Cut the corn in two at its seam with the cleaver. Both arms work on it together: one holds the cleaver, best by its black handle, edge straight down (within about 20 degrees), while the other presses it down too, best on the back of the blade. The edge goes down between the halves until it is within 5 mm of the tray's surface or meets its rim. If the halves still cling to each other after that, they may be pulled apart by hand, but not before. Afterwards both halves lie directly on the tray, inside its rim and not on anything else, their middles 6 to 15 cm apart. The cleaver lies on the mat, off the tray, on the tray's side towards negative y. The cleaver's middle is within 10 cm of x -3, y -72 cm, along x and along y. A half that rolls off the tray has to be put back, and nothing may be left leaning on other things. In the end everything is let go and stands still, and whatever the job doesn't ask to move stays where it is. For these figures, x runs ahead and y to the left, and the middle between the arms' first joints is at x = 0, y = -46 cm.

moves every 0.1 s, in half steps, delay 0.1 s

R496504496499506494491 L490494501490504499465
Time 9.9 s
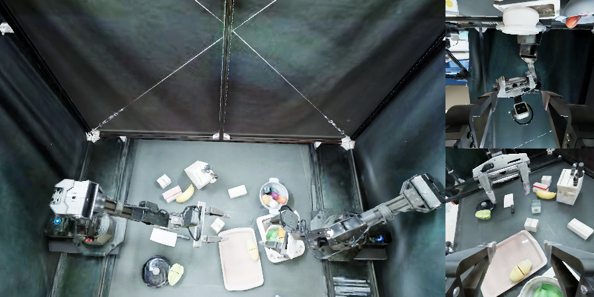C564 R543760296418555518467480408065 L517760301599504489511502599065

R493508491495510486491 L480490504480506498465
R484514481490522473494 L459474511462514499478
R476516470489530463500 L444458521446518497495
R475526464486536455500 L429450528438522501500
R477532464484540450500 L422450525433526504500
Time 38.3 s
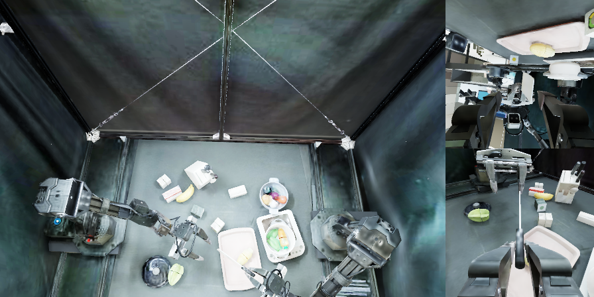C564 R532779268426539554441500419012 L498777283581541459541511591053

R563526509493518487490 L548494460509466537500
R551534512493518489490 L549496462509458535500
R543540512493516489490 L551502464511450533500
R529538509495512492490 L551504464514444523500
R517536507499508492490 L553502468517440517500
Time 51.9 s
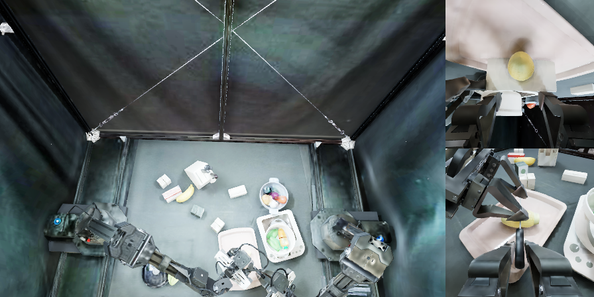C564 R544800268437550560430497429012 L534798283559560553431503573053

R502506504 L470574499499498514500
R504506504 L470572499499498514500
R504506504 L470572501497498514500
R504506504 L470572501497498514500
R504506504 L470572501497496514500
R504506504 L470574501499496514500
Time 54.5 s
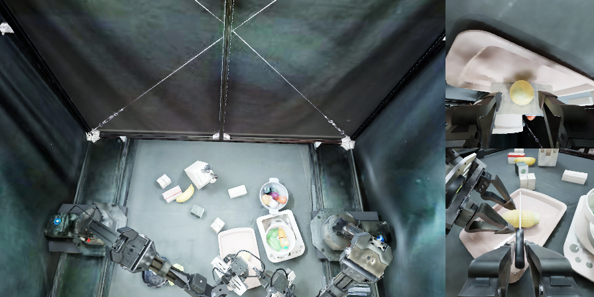C564 R544800268437550560430497429012 L530806279555565553431500572054

L497512508
L498510506
L498506504
hold
hold
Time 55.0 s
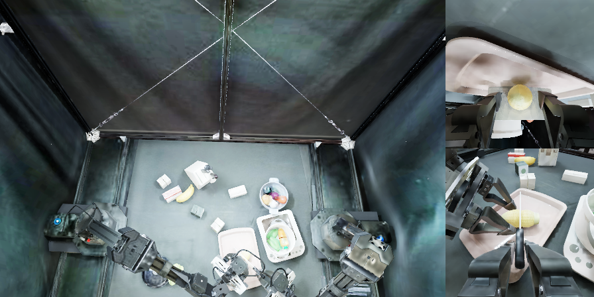C564 R544800268437551559430497429012 L530807280555565553431499572054

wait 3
L498500500500500500465
L500500498500500500465
L500500500500500500477
L500498500500500500485
L500498498500500500485
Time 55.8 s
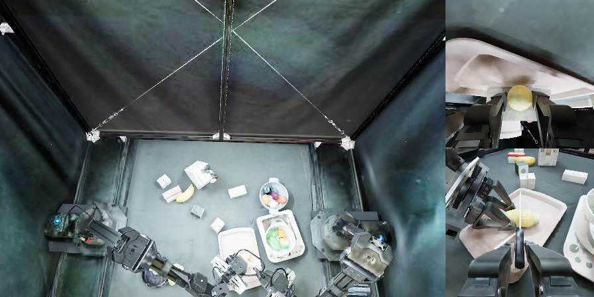C564 R544800268438551559430497429012 L530808280554565553430499572034

L500500500500500500485
L496496496
L493494493
L489490489
L485486483
L478484476
L475484468
L475486464
L477486464
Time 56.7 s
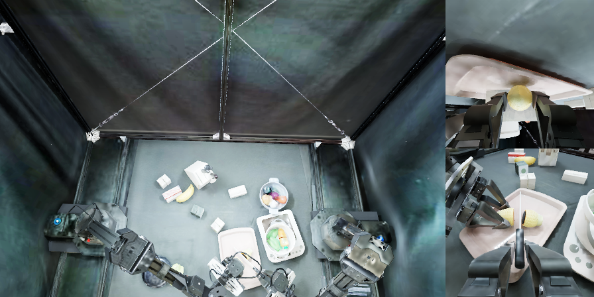C564 R544800268438551559430497429012 L526808278553565554430498571034

L482490472
L488494479
L493494485
L495492488
L495494488
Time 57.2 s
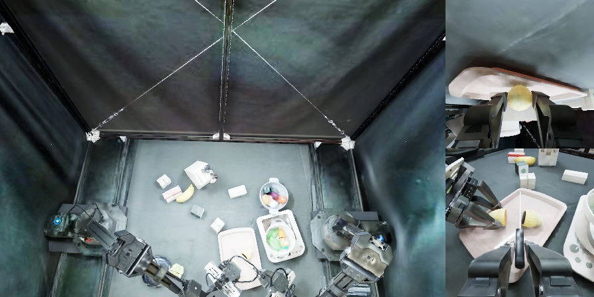C564 R544800268438551559430497429012 L524808275554564554430498571034

L495494488
L493494485
L495494488
L497492490
L499492490
L500494496
L502494500
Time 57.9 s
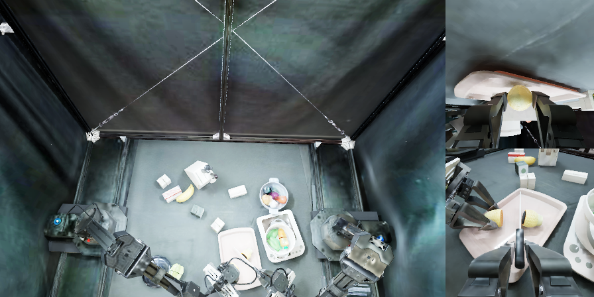C564 R544800268438551559430497429012 L523808273554565554431498572034

L504494504
L504496504
L502498502
hold
L502498502
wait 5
L502498500500500500519
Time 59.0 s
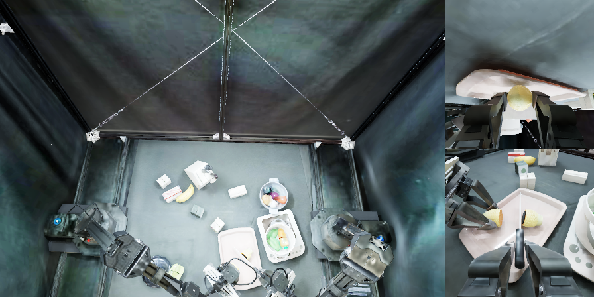C564 R544800268438551559430497429012 L523807273554565553431499572034

L500502500500500500519
R504482496 L498494500500500500514
R507464493 L498482498
R532432481504492498490 L491464493
R553406468508484497490 L483450489
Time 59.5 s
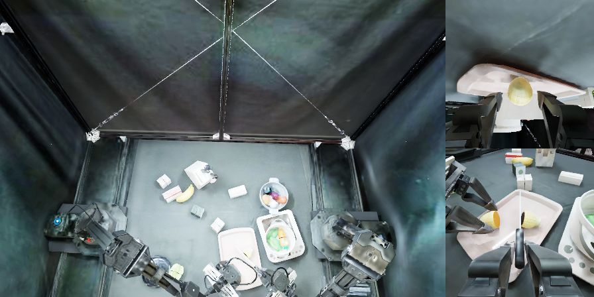C564 R545797269439551561429499430012 L523805273555565553430500572052

R592416460521466488490 L471444482
R620436460534452481490 L460444475
R638476463540444475490 L450450470
R643506468542442475490 L443456467
R622544482536452479490 L436468469
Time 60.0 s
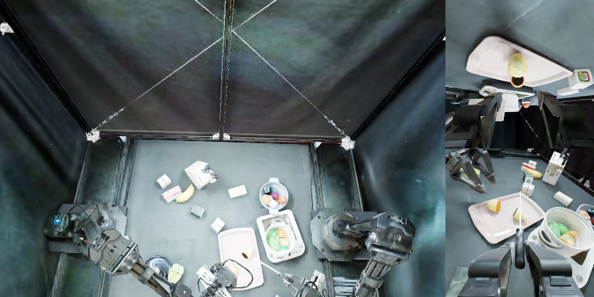C564 R568786262430549552454525415012 L517792269555564553430501571052

R603568491529460484490 L434472468
R564570497517476491490 L434480468
R536560501506490497490 L436486471
R514540499 L450494476
R506524499 L461502483
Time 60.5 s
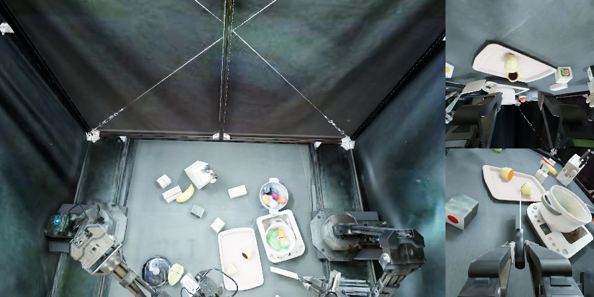C564 R585798261425549544476542412012 L505784263555564553431500572052

R502512496 L475508492
R500504496 L486510499
R502502496 L490512501
L492508499
R502502494 L494510501
